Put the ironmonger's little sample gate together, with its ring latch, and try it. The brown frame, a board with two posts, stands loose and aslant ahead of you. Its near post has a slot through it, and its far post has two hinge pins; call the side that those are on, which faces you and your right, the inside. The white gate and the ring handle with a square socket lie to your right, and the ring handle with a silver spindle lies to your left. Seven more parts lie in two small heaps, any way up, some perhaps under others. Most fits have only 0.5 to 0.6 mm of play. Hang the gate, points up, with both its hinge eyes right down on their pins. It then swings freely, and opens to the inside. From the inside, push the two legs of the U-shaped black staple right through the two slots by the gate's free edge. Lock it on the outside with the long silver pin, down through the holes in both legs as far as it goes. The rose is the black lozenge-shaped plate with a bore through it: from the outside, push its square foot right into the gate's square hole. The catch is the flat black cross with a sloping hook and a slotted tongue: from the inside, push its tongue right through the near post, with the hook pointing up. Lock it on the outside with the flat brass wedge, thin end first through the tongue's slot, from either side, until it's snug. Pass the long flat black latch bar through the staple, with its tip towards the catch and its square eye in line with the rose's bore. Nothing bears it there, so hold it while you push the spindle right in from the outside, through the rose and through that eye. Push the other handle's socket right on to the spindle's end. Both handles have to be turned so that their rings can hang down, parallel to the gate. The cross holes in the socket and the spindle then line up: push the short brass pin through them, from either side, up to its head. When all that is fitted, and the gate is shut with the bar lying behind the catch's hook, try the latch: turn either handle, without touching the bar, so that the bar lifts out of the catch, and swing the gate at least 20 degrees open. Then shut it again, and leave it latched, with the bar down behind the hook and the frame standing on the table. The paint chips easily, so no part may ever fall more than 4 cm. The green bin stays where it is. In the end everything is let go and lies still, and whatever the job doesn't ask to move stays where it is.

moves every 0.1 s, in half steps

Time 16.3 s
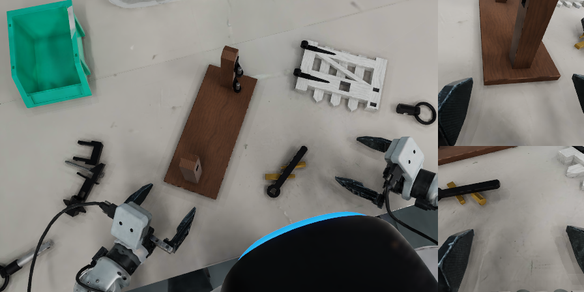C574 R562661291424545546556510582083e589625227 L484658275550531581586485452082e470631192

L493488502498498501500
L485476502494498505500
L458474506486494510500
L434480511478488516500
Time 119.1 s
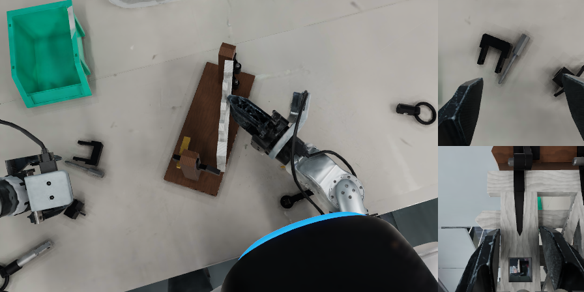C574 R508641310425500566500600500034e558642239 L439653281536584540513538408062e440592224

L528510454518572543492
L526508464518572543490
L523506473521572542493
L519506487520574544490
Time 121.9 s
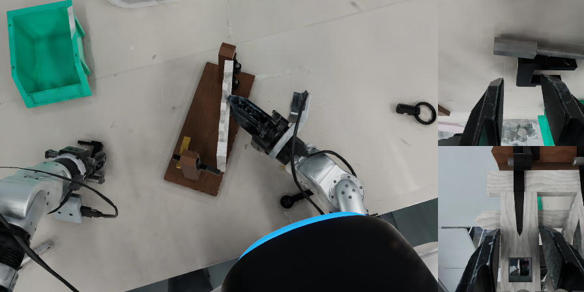C574 R508641310425500566500600500034e558642239 L449664297512588547402503519028e441600233

L497516510
L496512505
L499508504
L498504501e502488509
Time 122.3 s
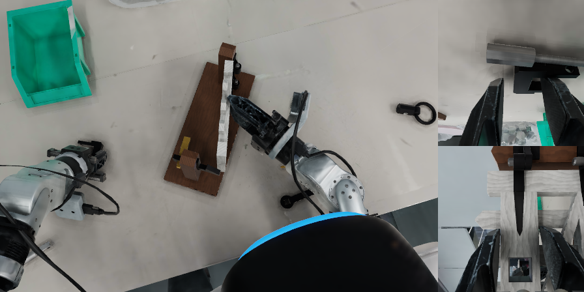C574 R508641310425500566500600500034e558642239 L449666298511588547402502519028e442601235

Le502486509
L501502498499500498472
L499506496499500498472
L498500499500500500487
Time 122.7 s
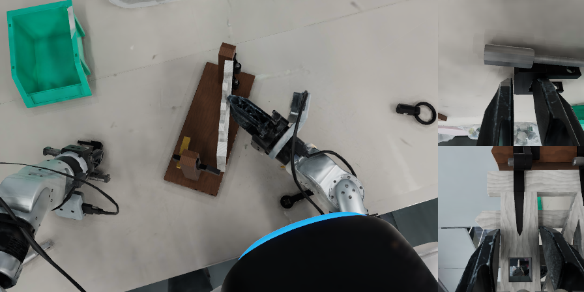C574 R508641310425500566500600500034e558642239 L449666298511588547402502520014e442600236

L498500499500500500488
L500500500500500500488
L500500500500500500488
L500494500
L500490500
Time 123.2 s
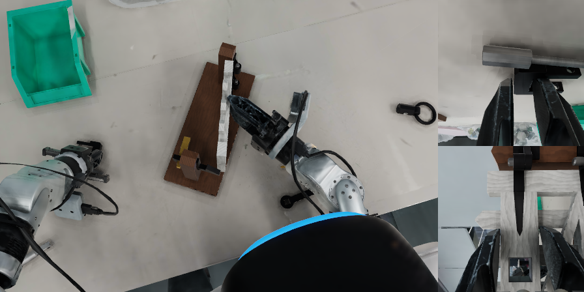C574 R508641310425500566500600500034e558642239 L448666298511588546402502519014e442599236

L500480500e499478502
L503472503e499474502
L504472501
L505478497
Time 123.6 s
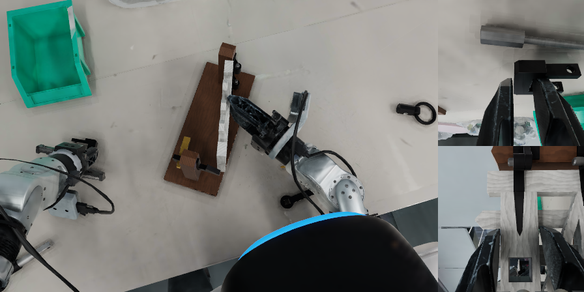C574 R508641310425500566500600500034e558642239 L447662298510588547402501519014e441596235

L504482501
L505490504
L505494504
L503494505
